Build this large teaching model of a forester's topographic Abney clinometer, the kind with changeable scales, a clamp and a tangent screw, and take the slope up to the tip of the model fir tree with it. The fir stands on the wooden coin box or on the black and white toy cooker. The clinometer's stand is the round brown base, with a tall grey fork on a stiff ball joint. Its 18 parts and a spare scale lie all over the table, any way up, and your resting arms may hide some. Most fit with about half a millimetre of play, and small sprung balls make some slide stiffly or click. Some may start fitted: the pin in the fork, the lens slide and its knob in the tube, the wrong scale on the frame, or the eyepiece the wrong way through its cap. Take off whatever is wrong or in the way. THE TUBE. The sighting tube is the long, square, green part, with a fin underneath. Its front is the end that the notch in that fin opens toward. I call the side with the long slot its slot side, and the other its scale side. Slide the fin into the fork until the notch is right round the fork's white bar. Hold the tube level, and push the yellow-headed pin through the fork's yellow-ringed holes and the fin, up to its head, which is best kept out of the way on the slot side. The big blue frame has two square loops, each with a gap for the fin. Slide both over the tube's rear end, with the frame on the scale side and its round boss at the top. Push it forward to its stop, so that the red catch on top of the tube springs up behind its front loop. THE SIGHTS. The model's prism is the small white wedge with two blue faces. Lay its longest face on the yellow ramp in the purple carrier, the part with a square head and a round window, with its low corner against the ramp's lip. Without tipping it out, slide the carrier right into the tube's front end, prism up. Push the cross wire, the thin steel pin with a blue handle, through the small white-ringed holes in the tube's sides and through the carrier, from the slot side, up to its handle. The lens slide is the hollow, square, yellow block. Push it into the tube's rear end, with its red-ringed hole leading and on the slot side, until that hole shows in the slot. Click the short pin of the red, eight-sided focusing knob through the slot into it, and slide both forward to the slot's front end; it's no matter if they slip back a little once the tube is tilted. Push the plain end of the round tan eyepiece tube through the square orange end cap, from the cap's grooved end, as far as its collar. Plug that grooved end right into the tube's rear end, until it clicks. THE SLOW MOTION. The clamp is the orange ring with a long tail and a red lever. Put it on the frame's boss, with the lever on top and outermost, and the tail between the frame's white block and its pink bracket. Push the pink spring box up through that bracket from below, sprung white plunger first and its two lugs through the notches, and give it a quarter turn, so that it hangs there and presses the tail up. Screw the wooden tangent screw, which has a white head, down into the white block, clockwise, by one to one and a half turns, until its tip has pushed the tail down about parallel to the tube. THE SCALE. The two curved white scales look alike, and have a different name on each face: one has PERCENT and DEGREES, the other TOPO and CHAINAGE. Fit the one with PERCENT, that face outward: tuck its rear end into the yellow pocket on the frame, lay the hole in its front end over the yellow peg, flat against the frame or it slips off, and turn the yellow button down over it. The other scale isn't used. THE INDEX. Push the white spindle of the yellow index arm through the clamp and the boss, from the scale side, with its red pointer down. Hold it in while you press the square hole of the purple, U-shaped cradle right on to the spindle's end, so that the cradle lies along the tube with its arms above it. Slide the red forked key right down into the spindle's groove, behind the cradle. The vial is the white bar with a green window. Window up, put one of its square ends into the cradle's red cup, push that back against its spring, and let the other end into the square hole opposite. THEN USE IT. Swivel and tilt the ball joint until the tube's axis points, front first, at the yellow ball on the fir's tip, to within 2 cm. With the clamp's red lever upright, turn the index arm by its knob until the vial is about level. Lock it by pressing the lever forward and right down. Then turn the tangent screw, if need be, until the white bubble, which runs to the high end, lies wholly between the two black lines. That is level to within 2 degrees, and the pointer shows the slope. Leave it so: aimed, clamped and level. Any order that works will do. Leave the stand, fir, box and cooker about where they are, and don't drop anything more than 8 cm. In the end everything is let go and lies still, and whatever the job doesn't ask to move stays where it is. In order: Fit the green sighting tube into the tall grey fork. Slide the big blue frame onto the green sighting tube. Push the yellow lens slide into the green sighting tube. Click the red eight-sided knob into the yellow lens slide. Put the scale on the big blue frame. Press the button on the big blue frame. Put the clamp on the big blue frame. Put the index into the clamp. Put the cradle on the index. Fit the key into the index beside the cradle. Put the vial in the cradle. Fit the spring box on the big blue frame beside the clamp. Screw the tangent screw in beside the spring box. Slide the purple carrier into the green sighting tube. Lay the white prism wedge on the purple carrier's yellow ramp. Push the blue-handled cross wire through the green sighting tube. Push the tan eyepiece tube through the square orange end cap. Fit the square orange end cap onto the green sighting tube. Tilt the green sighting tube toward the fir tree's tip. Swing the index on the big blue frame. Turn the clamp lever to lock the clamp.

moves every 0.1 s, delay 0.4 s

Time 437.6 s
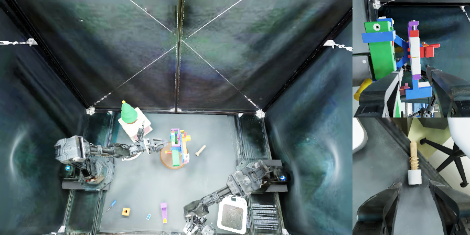C564 R541809234538586465433500426038 L495757340595496530495400503032

R503504497
R503503498
R503503498
R503503497501499500493
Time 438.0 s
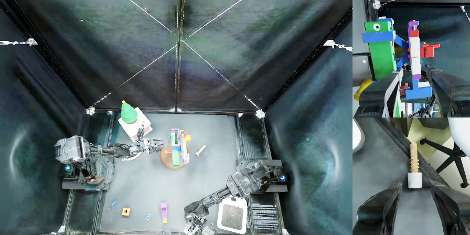C564 R542811233538586465433500426038 L495757340595496530495400503032

R502502498501499500493
R502501499501500500495
hold
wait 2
R500501500500500500487
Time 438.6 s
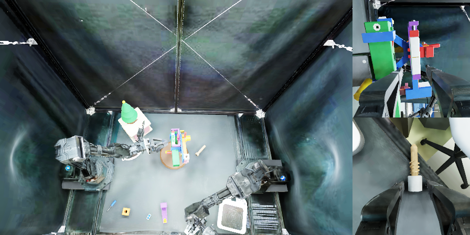C564 R542811233538586466434500425032 L495757340595496530495400503032

R501500500500499500487
R500501500500500500493
hold
hold
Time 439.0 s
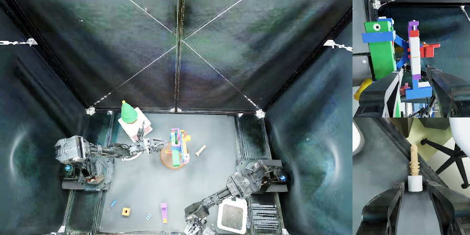C564 R543811233538586466433500425025 L495757340595496530495400503032

hold
R499501500500500500481
R500500500500500500481
R500500500500500500482
R499500500500500500482
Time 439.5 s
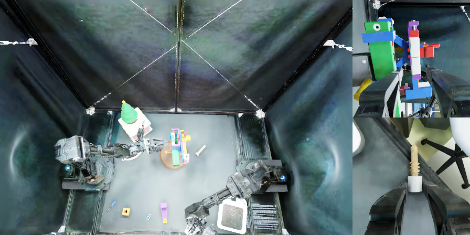C564 R543811233538586466433500425020 L495757340595496530495400503032

R500500500500500500482
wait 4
R500491500 L499488496504497497500
R501482499 L499474494507495493500
R500470507502498503490 L496457486509493489500
R498458514504497507490 L492447482509490487500
R497452526508497512490 L490440478507491484500
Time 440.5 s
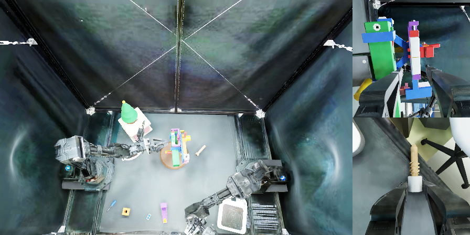C564 R543811233538586466433500426019 L494757341594495532494400502032

R497451537512497515490 L491439475505494482500
R496452542513497517490 L509445483503491483500
R497452544514497518490 L527454490501486486500
R497457541512498517490 L533471492499484492500
